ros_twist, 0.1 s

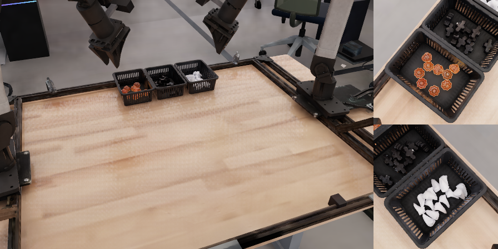R 230 -218 151, 32 36 -88, 73 -68 -1, 39. L 238 142 154, 29 -40 -87, -80 -60 0, 38. Camera -727 264 595, 77 -29 -57, -35 -94 0

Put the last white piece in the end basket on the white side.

right_twist: {linear: {x: 0.000, y: 0.000, z: 0.000}, angular: {x: 0.02, y: -0.02, z: -0.02}}
right_gripper: {position: 0.040}
left_twist: {linear: {x: 0.000, y: 0.000, z: 0.000}, angular: {x: 0.00, y: 0.00, z: 0.00}}
left_gripper: {position: 0.039}
